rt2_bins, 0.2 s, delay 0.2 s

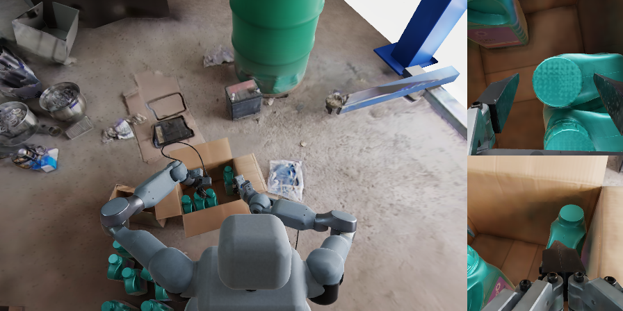R 549 72 271, 70 45 -56, 54 -84 -1, 0. L 498 196 230, 5 -43 -90, -100 -9 -1, 69. Camera -105 27 1610, 52 2 -86, 1 -100 -2

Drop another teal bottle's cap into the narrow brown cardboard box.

0 128 128 128 128 128 128 255 128 128 128 128 128 128 80
